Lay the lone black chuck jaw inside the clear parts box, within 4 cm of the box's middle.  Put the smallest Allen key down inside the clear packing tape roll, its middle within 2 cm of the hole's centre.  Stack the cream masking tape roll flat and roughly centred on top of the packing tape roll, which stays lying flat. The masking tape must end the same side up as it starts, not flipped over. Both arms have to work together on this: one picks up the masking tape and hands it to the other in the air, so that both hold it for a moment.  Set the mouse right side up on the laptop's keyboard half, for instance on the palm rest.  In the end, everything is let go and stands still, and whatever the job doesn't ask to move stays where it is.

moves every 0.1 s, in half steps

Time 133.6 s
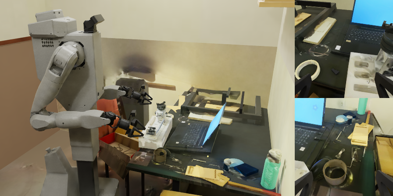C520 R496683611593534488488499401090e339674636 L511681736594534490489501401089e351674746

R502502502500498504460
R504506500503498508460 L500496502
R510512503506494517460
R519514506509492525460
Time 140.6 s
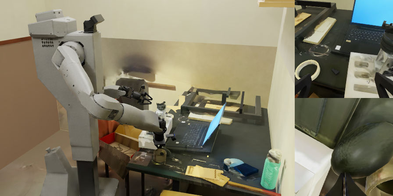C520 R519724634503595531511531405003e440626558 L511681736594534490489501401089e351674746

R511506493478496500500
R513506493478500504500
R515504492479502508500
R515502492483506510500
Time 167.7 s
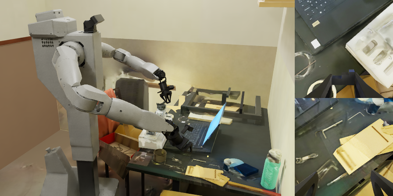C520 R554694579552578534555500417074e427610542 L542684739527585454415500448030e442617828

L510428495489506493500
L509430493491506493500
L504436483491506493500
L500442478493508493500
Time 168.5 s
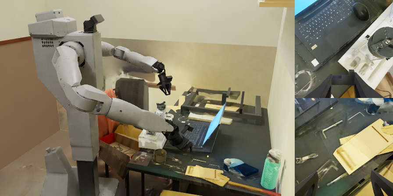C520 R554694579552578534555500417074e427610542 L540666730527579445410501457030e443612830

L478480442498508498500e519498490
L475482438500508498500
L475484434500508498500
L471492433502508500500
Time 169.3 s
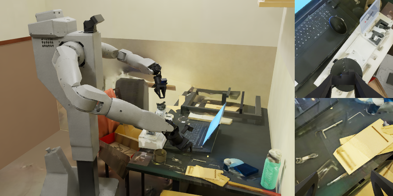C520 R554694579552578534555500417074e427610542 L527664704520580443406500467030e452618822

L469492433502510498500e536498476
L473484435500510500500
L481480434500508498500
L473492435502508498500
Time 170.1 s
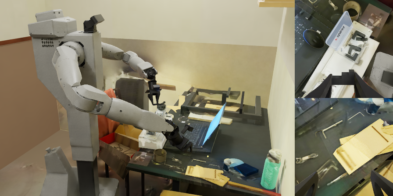C520 R554694579552578534555500417074e427610542 L514667679512583445402501479030e465620809

L482522450510510495500
L479536452512510499500e544486457
L483542458514510498500e550476456
L491536459515512494500
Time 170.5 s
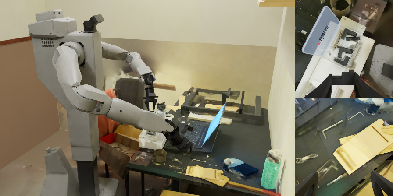C520 R554694579552578534555500417074e427610542 L508677671508588453401502487030e473619800

L501530456513512491500
L493540458513510493500
L493546469514508497500e541482447
L497538472512508497500e533488454
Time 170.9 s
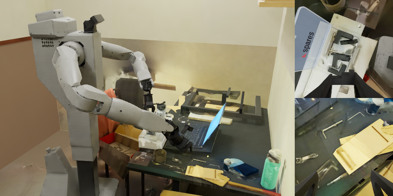C520 R554694579552578534555500417074e427610542 L506687665508592462400506495030e480617791

L510512479504504496500
L508506485502502496500
L507516491
L507518493504500498500
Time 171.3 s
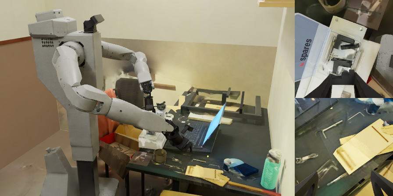C520 R554694579552578534555500417074e427610542 L507690662509593464400508496030e483617786

L503516492e510498483
L501514490502502500500
L507512491
L511502491
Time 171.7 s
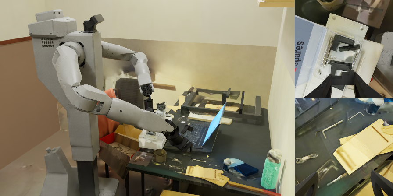C520 R554694579552578534555500417074e427610542 L506694661509594466400508497030e484617783

L507504493
L503508494500502498500
L503508494
L503508494
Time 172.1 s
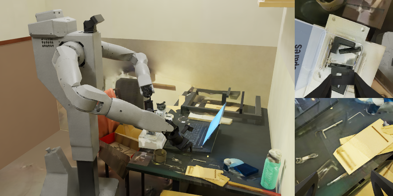C520 R554694579552578534555500417074e427610542 L507696660509594467400509498030e485617782

L505506493
L506504497
L504500498
hold
hold
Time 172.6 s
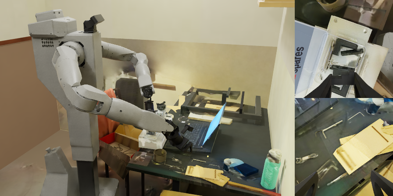C520 R554694579552578534555500417074e427610542 L508696659509594466400509498030e485618781

hold
hold
L502504498
L502510496
L503516492
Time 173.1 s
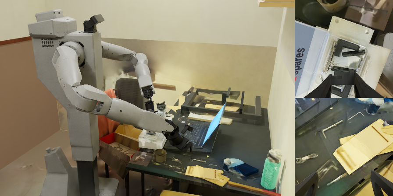C520 R554694579552578534555500417074e427610542 L508697659510594466400509498030e485618781

L501518490
L501518490
L499518492
L500512496e493518495
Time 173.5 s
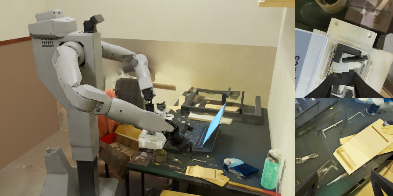C520 R554694579552578534555500417074e427610542 L509700657509593466400509498030e485620779

L502510496e494518497
L500514496
L502514498
L502510498
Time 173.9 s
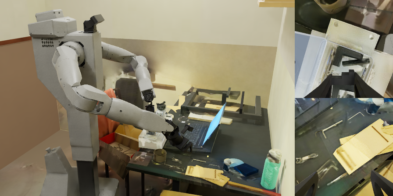C520 R554694579552578534555500417074e427610542 L509703656509593466400509498030e484622778

L502510498
L500508498500500500514
L500504498500500500510
L498502500500500500505
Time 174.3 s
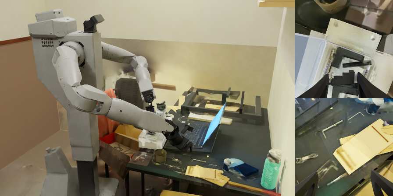C520 R554694579552578534555500417074e427610542 L509704656509594466400509498040e484623777

hold
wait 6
L498488502
L495476507
L496440515498496502500
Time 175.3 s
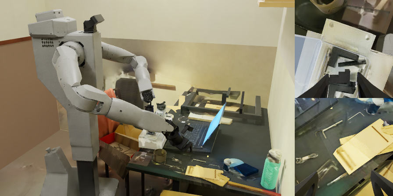C520 R554694579552578534555500417074e427610542 L507702657508594466400508498040e484622779

L502408522496492502500
L524388521490484501500
L538388520488480501500
L547400521488478503500
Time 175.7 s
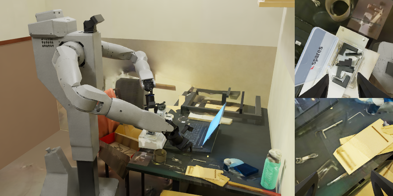C520 R554694579552578534555500417074e427610542 L510682659509591460401504487040e484614786

L553410524488476503500
L560426534490476503500
L563440541492476501500e494456537
L563460543494480499500e496456533
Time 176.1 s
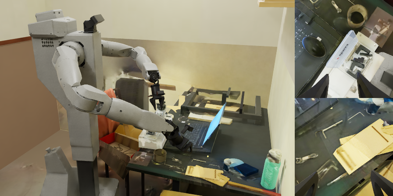C520 R554694579552578534555500417074e427610542 L521669665514588455404500471040e483607793

L563470539496484498500
L565480539496484498500
L565488541496484498500
L563492545498484498500e494476521
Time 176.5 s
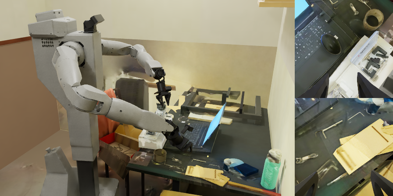C520 R554694579552578534555500417074e427610542 L533666673520587455408501461040e482604797

L563494545498484498500e496476519
L565486545498484498500
L567486543496482498500
L559494546496480500500
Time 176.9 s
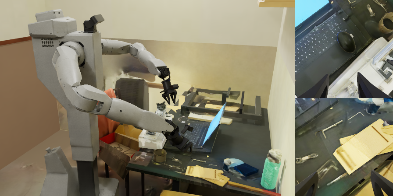C520 R554694579552578534555500417074e427610542 L545665681526586456413500451040e480601800

L552502549496478502500
L546510551494478505500
L540520554495476507500
L534526557495472509500
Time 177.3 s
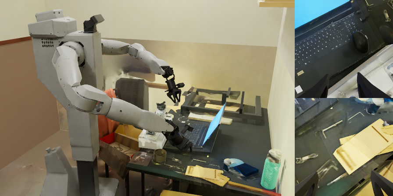C520 R554694579552578534555500417074e427610542 L553666689530585457421497439040e478602803

L530528557493472511500e484506518
L524534558491470513500e484506520
L523536564493468513500
L519534562492466515500
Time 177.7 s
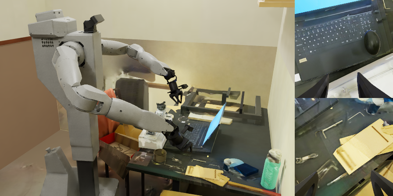C520 R554694579552578534555500417074e427610542 L558672700532585459436487424040e475605806

L515542563492466517500
L511546563494466515500
L511544563493466513500
L509540563495466511495
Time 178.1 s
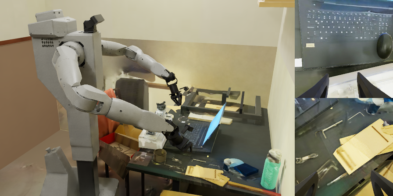C520 R554694579552578534555500417074e427610542 L561682713533587462461476411038e470609810

L511540567497466510495
L507538566499466508490
L507536568501466506490
L503536566503466506490
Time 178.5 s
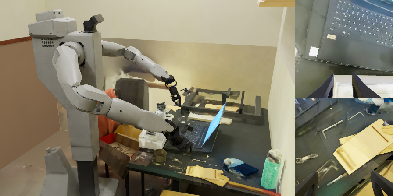C520 R554694579552578534555500417074e427610542 L563689726537588471485474405024e466611813

L503536568505466506493
L501534568506468503495
L499532568508466501500e471530511
L499532568508466501500e471534509
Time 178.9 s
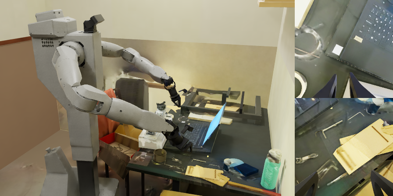C520 R554694579552578534555500417074e427610542 L564694739542589484508479403018e462614815

L493542569506464503500
L486552572509466505500
L491544569508466503500
L499534566508466501500
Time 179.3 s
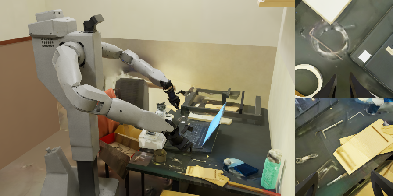C520 R554694579552578534555500417074e427610542 L563703753542591500533485407018e458619816

L501530566508466501500e484530498
L499532564508466501500e483534494
L493542565508466503500
L488552558509470505500
